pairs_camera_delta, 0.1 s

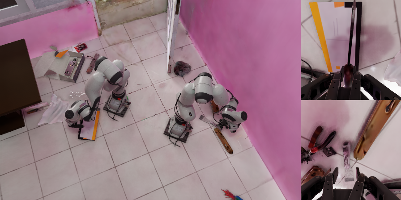R 594 203 2274, -29 25 92, -60 71 -38, 51. L -582 151 2260, 2 13 99, -100 -8 3, 26. Camera 2214, 1 -45 -90

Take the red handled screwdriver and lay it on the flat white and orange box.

R: position x=-7 y=-14 z=+6 rotation rx=+0.6 ry=+0.9 rz=+0.2 grip=-1 | L: position x=+1 y=-3 z=+10 rotation rx=-0.5 ry=-0.9 rz=-0.7 grip=-26
